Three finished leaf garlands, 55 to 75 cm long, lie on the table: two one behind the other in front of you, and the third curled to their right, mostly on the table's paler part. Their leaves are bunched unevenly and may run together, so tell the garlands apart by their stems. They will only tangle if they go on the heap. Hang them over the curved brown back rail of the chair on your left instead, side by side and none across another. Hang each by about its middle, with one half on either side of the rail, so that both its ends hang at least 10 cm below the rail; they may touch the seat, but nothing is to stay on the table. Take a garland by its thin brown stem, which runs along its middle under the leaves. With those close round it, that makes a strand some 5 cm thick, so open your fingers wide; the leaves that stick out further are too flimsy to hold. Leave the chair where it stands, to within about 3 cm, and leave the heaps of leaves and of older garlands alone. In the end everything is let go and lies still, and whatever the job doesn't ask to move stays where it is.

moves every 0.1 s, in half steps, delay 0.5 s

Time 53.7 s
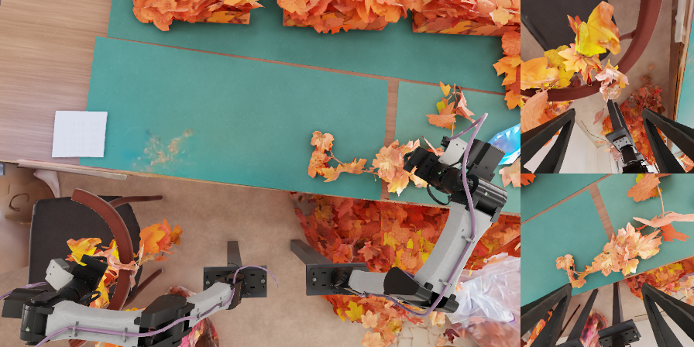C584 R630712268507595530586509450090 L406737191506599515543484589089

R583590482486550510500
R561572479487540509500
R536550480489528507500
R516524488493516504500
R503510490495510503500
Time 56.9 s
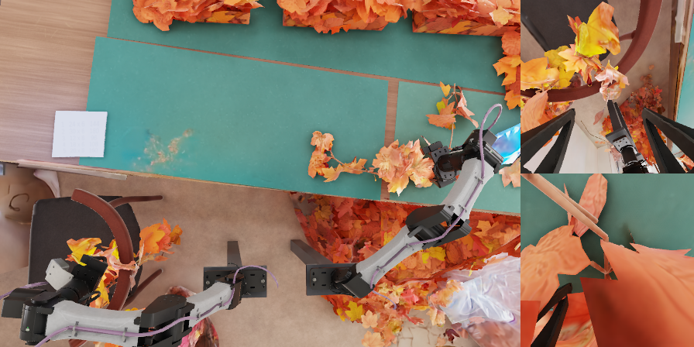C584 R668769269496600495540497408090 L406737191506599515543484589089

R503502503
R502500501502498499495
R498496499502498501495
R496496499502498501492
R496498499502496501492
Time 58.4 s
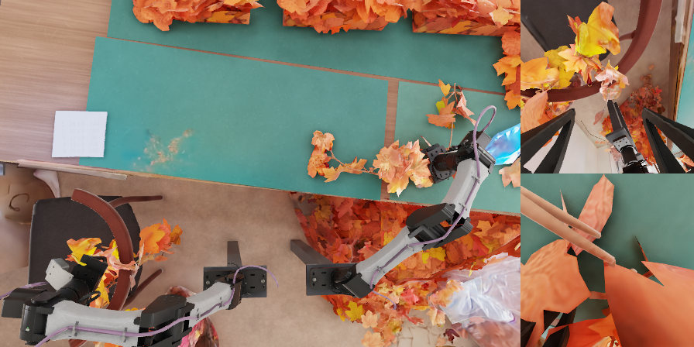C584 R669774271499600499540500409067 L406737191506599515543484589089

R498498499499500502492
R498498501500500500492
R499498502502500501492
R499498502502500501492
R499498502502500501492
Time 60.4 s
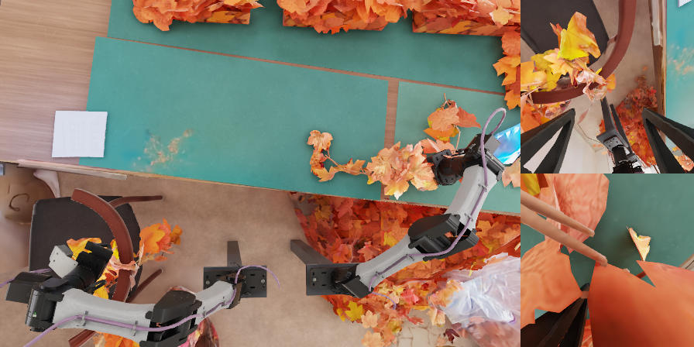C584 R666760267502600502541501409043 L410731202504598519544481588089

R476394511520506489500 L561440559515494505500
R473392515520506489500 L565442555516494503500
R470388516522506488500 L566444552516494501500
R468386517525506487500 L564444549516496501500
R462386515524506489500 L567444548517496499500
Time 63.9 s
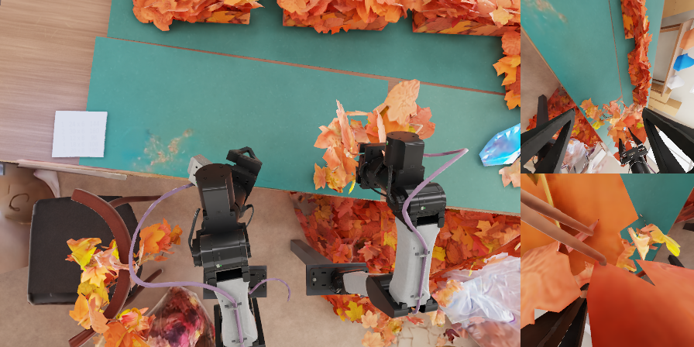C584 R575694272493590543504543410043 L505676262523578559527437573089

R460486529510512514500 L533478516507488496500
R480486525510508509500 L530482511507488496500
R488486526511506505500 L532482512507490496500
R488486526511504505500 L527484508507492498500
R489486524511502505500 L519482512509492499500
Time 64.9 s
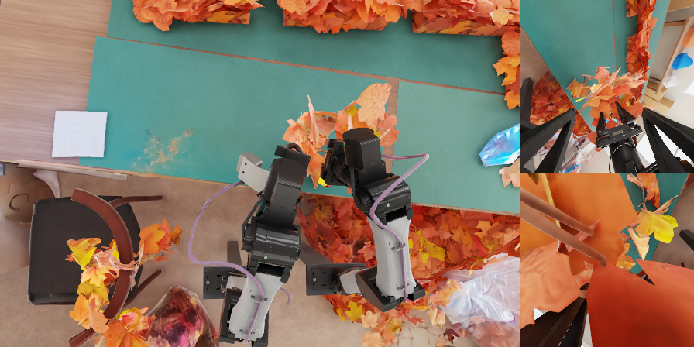C584 R555694274485589543489541410043 L529674264529577556518438576089

L505486510508496500500
L501490504506496502500
L499490504508496502500
L499490504508496502500
L497490503508496502500
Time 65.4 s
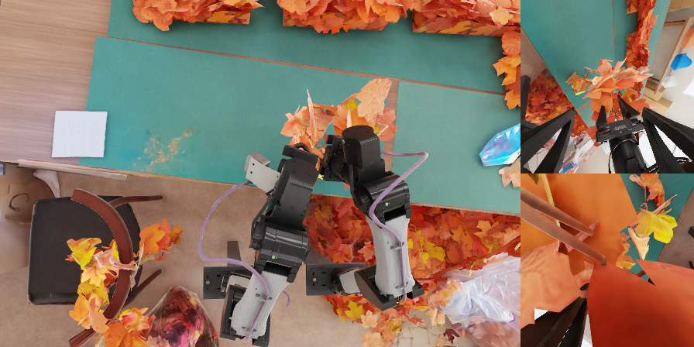C584 R554692277483587547488545412043 L533673264530577557516437576089

L497490503508496502500
L497488503508498502500
L498486499506498500500
L499486498
L499488498
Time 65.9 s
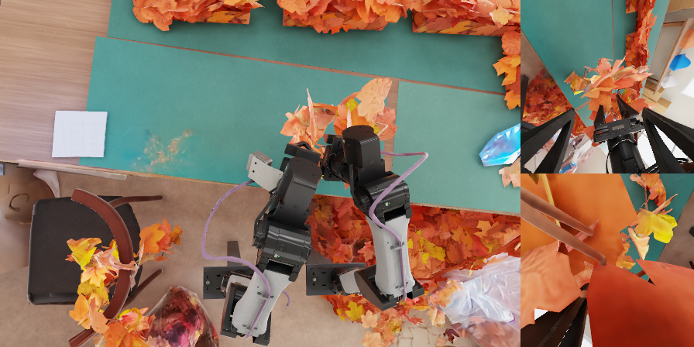C584 R554692277483587547487545412043 L534673265529577557516437576089

L499492498
L501494498
L500496500
hold
hold
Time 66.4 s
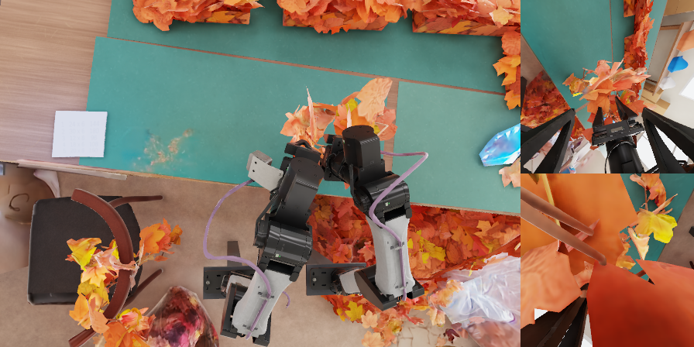C584 R554692277483587547487545412043 L533673265527576559515436575089

L501506504493502488500
L502518507484502476500
L505528512475502465500
L508538515471504460500
L518548516465506456500
L522556517462508455500
L524554518462508455500
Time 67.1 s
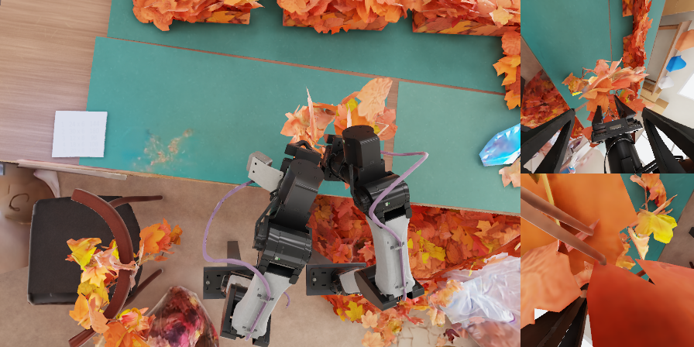C584 R554692277483587547488545412043 L533672265529575559514435575089

L522552517462508453500
L521550515462506453500
L521548515463506451500
L521546513463506451500
L521546513463506449500
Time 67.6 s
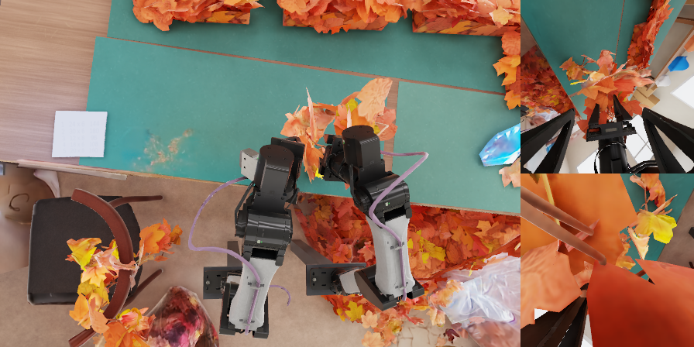C584 R554692277483587547488545412043 L532676267545574550499445583089

L524546511463506449500
L524546511461506448500
L520532508470506461500
L517530507472504462500
L515528505473504465500
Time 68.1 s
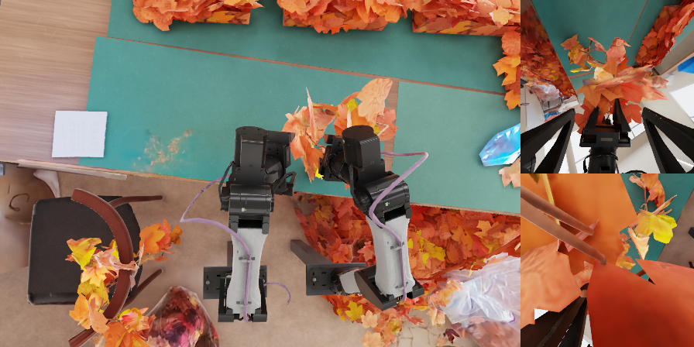C584 R554693277483587547488545412043 L533683270564568536488462592089

L512530502471504464500
L510522503477502472500
L510526503477502472500
L510528503475502471500
L508530502473502471500
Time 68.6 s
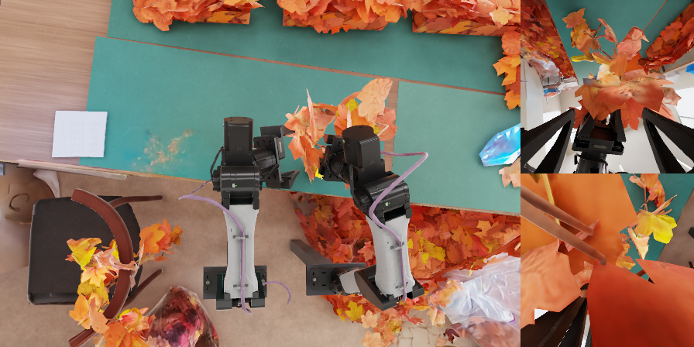C584 R554693277483587547488545412043 L535688272578557526483479596089

L507528504473502471500
L505526504476502476500
L506522502479502481500
L504518501482502484500
L502516499483500486500
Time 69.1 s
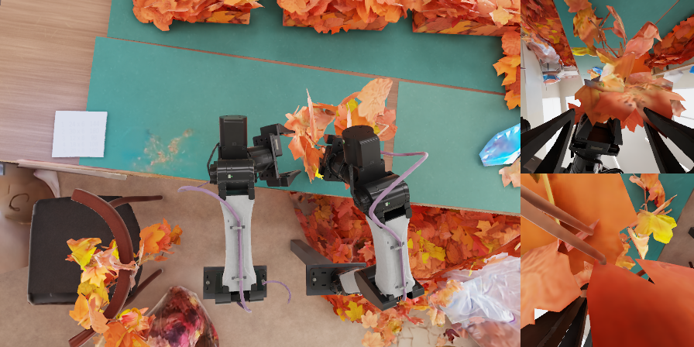C584 R554693277483587547488545412043 L537691272585548522482489598089

L502518499483500488500
L501520498483500488500
L501516498486500491500
L501510498490500493500
L501504498495500496500
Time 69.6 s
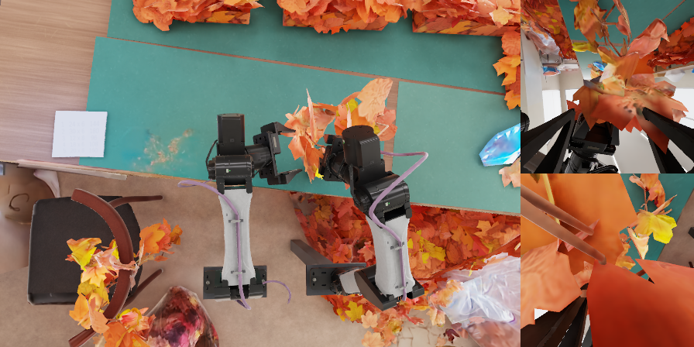C584 R554693277483587547488545412043 L537692273588543519482494598089

hold
hold
hold
hold
L503502511514508502500
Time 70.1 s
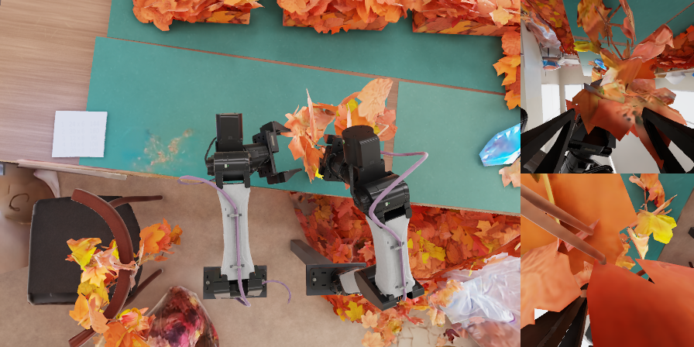C584 R554693277483587546488545412043 L537694273590540517481500598089

L507502525529516502500
L512500537542522505500
L515494540553526506500
L519488535557526505500
L521486534560528504500
L534492525550528501500
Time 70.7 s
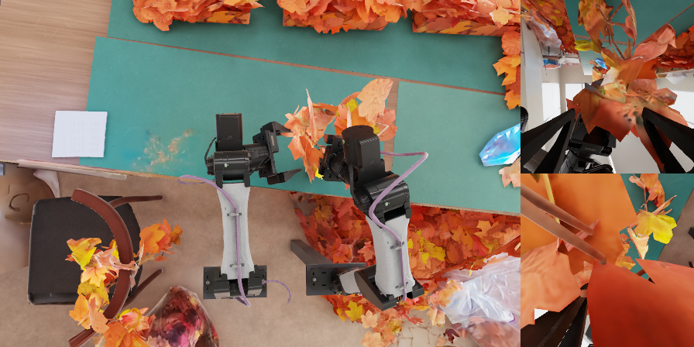C584 R554693277483587546488545411043 L538695273591539516482500598089

L544496522544528501500
L553502510530526499500
L556502502522522496500
L551500499516518495500
L535496500514512496500
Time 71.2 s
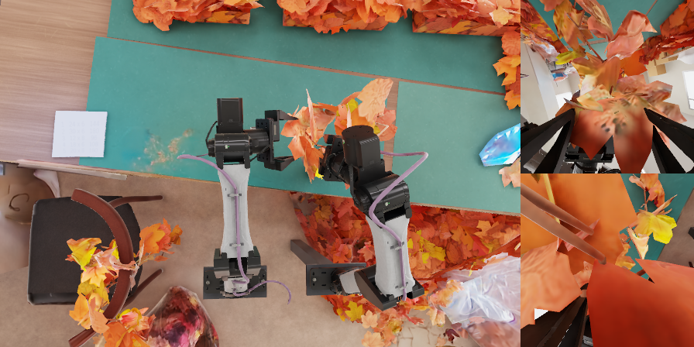C584 R554693277483587546488545411043 L539696282592537514495474597089

L529500502513510498500
L525502506511510497500
L528502504511510497500
L530500505511510497500
L529496502513510498500
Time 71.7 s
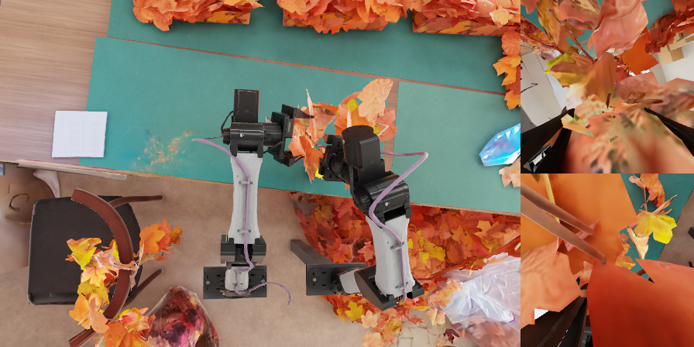C584 R554693277483587546488545411043 L547698283594534506507464593089

L526492504514508496500
L526494504514508496500
L522494505511506497500
L516496503509506499495
L511496504509504499495
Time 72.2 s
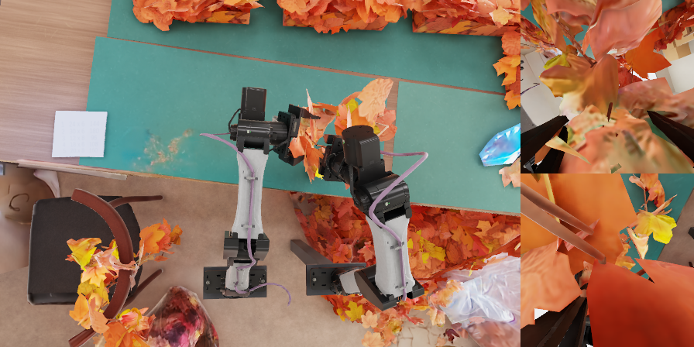C584 R554693277483587546488545411043 L551700283594533502510464593089

L509496505509504499492
L510492503511504499492
L510492503511504499492
L508492502509502499492
L506494502506502500492
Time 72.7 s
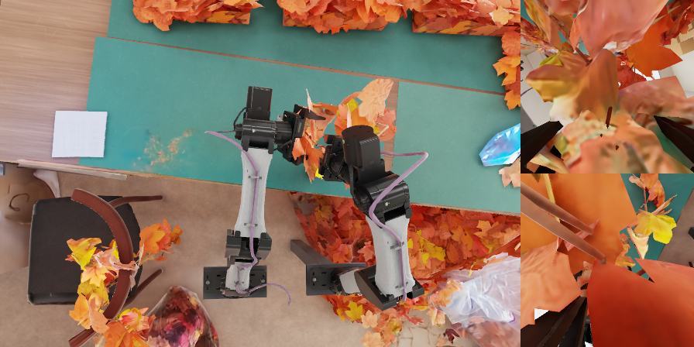C584 R554693277483587546488545411043 L554700283595532500512462592086

L503496503504500499492
L499498502502500501492
L500498500502500501492
L500498500500500500492
L500500500500500500492
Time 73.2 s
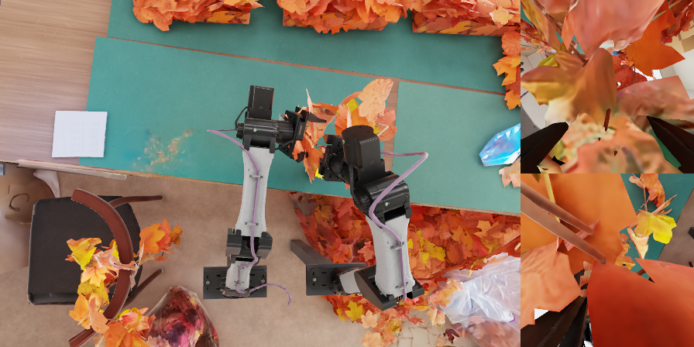C584 R554693277483587546488545411043 L555700283595531500513460591072

L500500500500500500492
R499502496 L500500500500500500492
R500504494 L500500500500500500492
R500504494 L500500500500500500492
R500506492 L500500500500500500492
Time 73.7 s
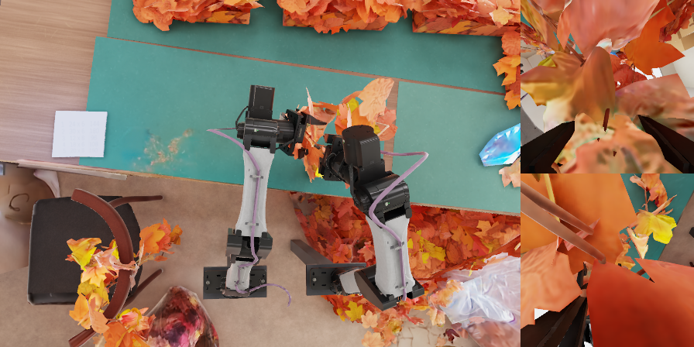C584 R554692277484587547488546412043 L555700284595531500513459590057

R500506492 L500500500500500500492
R499506491 L499500502500500500492
R498504493 L500500500500500500492
R500504494 L499500502500500500495
R500504494 L499500502500500500506
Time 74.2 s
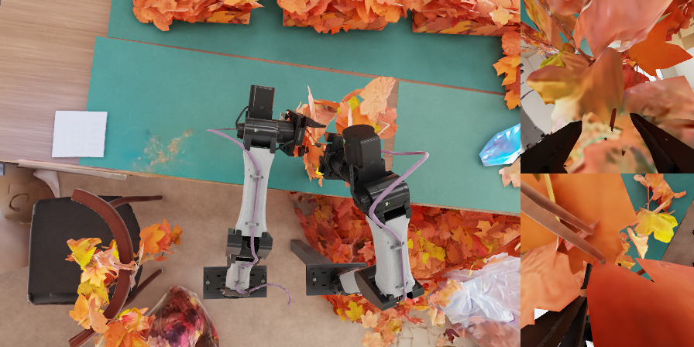C584 R554692278484586549487547413043 L555700283595531500514459590045

R500504494
R500504494
R500504494
R499504496
R499504496
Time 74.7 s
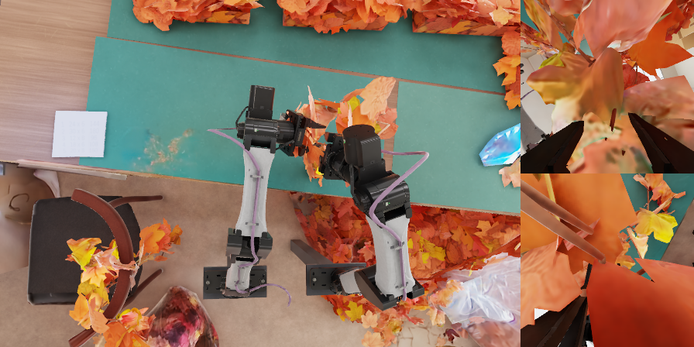C584 R554692278484586549487547413043 L555700283595531500514459590042

R499504496
R499502496
R499504496
R499502496
R499504496
R499502496
R499502496
R499502496
R499502496498500499540
R499502496498500499540
R498496506504500501531
R497488522511502504509
R497488524511502504505
R497486524514502502500 L499500496
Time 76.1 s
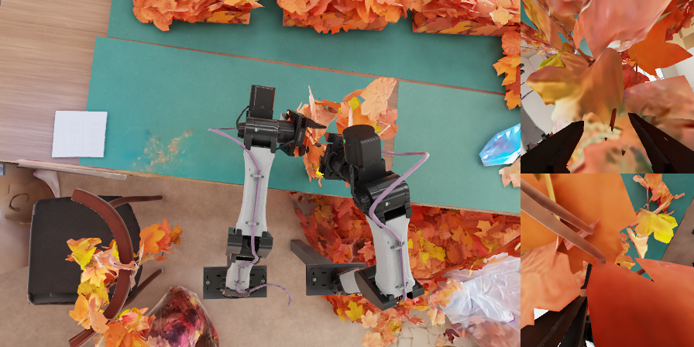C584 R554692277484587547487546412051 L555700283595531499514459590042

R497486522512502502500 L499502496
R498486520510502501500 L499500496
R515452498515502511500 L499500496
R531420474521502519500 L499500496
R553406458523500528500
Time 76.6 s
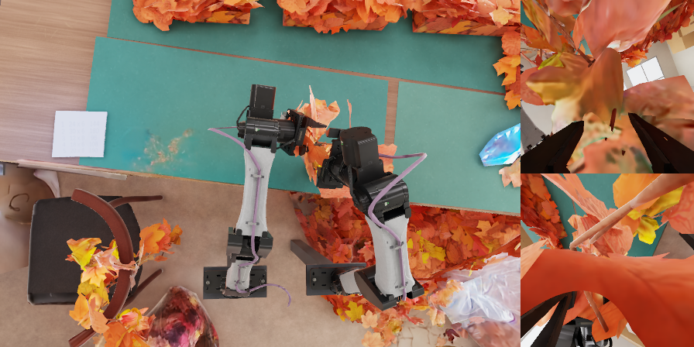C584 R554694274484589542489541409089 L556699284595531500514458590042

R572412449521500534500
R576452463512496535500
R567488479504490535500
R552506493501486532500
R525506501501484523500
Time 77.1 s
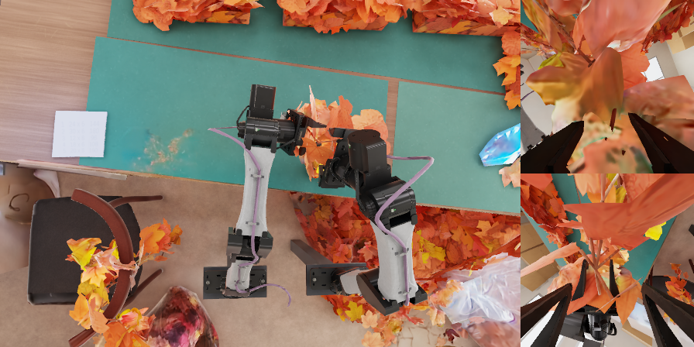C584 R556688274479585549486547413089 L556699284595531500514458590042

R515498498504484522500
R514492494504486520500
R521496492504488520500
R523498492503490518500
R513500491502490515500
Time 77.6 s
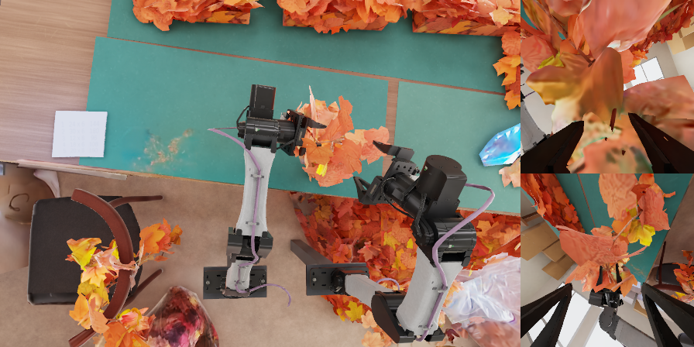C584 R575680267467576556472548417089 L556699283595531499514459590042

R507498492500490513500
R507502492498492512500
R509504490496492511500
R511506493496494511500
R510506495496494511500
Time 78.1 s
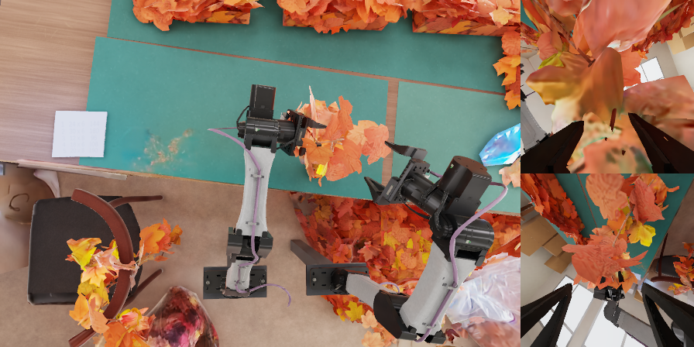C584 R581679266458571556470547417089 L556699283595531499514459590042

R502508499497494510500
R500508500496494507500
R496510501496496507500
R498510501496496507500
R499510504496498507500
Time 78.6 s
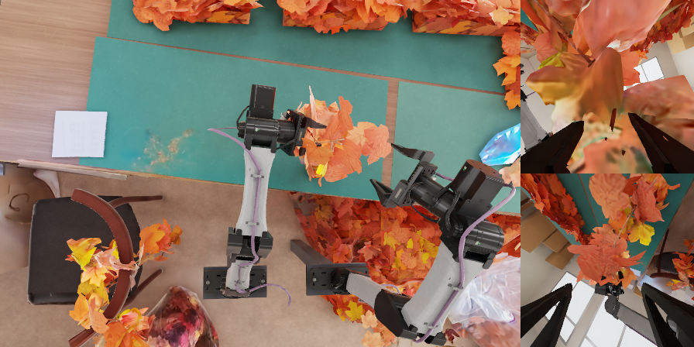C584 R584678265453568556469547417089 L556699283595531499514458590042

R499510504496498507500
R499510504494498505500
R499510502495498503500
R499506502
hold
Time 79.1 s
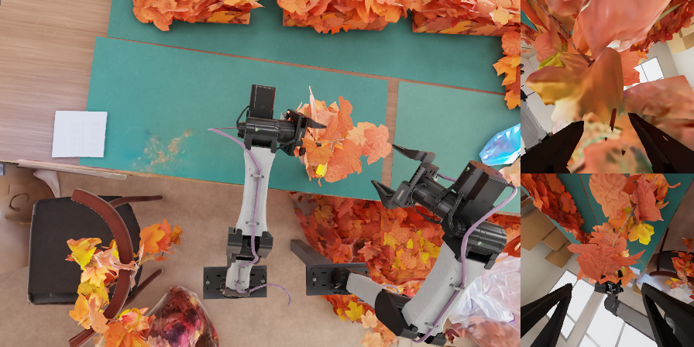C584 R584678264452567556470547417089 L556700283595531499514458590042

R501496498
R501496498
R500496500
R500496500
R502496501
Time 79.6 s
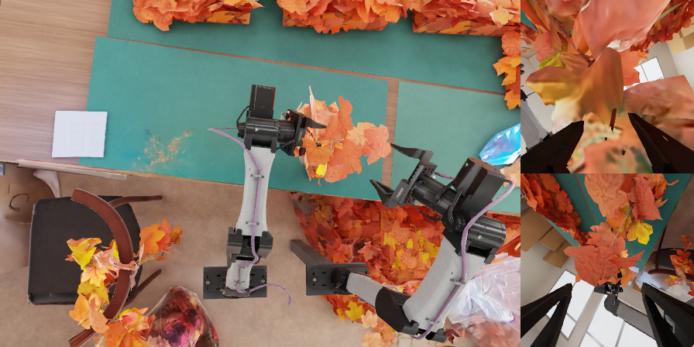C584 R584680265449567554470545416089 L556700283595531499514459590042

R500496500
R502496501
hold
hold
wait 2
L471494499505492506500
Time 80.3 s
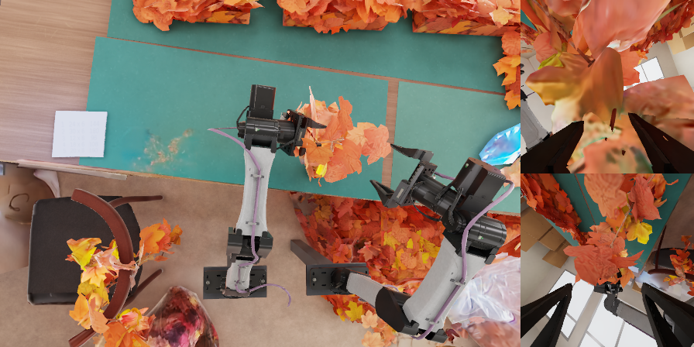C584 R584679265449567554470545416089 L556700283595531499514459590042

L442490499509486511500
L421482499514482517500
L408474499519480520500
L410478493518480524500
L417486491516480524500
L415492491513480525500
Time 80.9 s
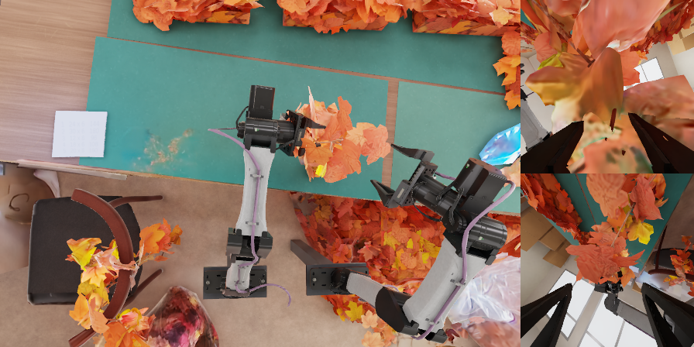C584 R584679265449567554470545416089 L554700283595532500513459590042

L413494492511480526500
L413494496511480526500
L412494494510478528500
L411488491512478529500
L413484490512478529500
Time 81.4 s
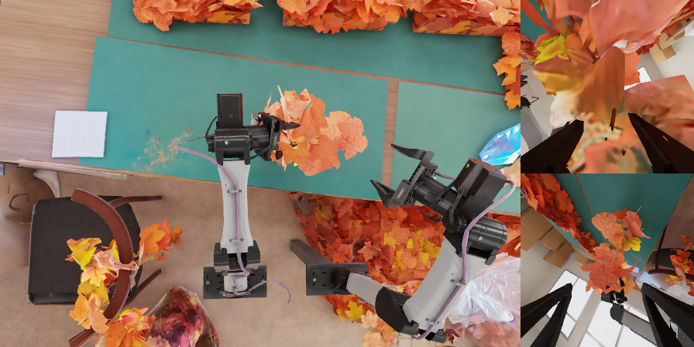C584 R584679265449567554470545416089 L536695283591539517505452588042

L412486488511478531500
L409490489510476530500
L411490489510476530500
L407488488507476531500
L407488488507476531500
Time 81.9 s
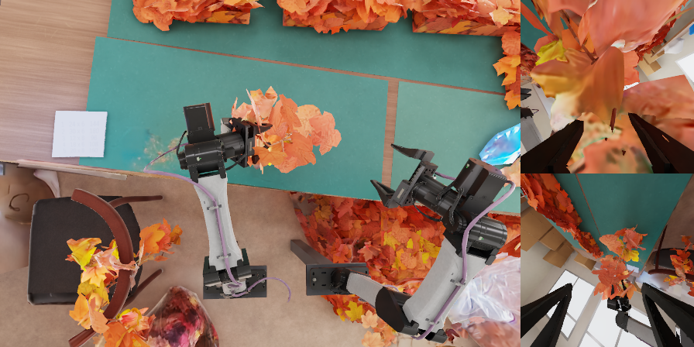C584 R584679265449567554470545416089 L519693282582548532498447585042

L409490489505476531500
L407488484506476533500
L405484481506474535500
L407480482506474535500
L406480479504474535500
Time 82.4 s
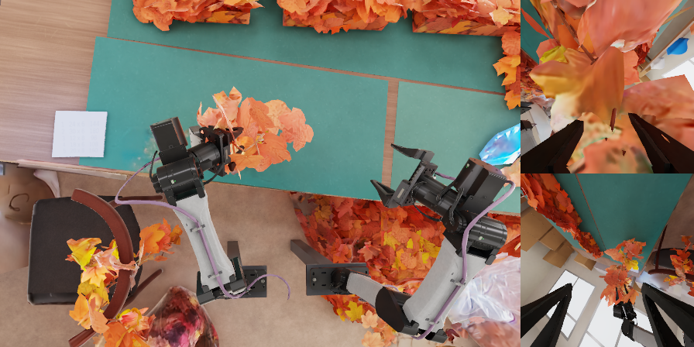C584 R584679265449567554470545416089 L502691280569556545492444582042

L404482479504474535500
L404486479502474534500
L403486476500474534500
L401484474500474535500
L403486474500474535500
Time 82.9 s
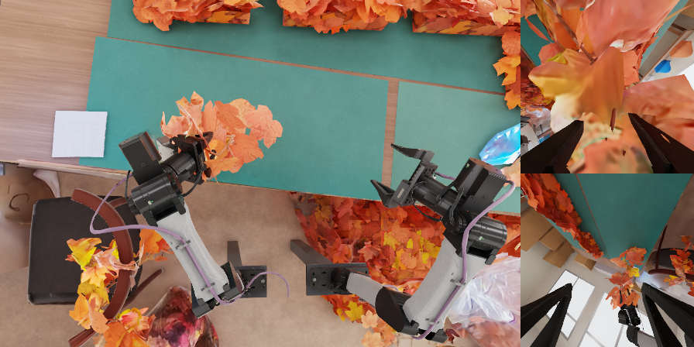C584 R584679265449567554470545416089 L485689276552564556487441580042

L402492472496474534500
L401492469496472534500
L403486470495474536500
L399490467493472536500
L397488466493472536500
